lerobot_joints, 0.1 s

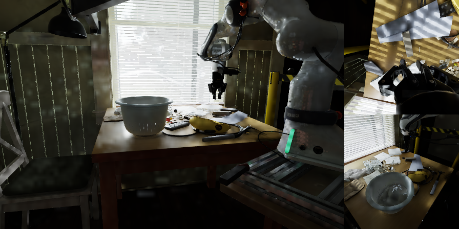R joints -13 49 -21 -77 19 121 -30, 639 -345 123, -4 3 -100, 13 99 2, 42. Camera -257 727 322, 76 -61 -22, -62 -78 1
{"j1.pos": -13.1, "j2.pos": 48.5, "j3.pos": -21.3, "j4.pos": -77.1, "j5.pos": 19.3, "j6.pos": 120.6, "j7.pos": -30.1, "grip.pos": 48}

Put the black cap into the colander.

{"j1.pos": -16.4, "j2.pos": 61.0, "j3.pos": -20.5, "j4.pos": -62.8, "j5.pos": 21.4, "j6.pos": 121.5, "j7.pos": -24.7, "grip.pos": 48}
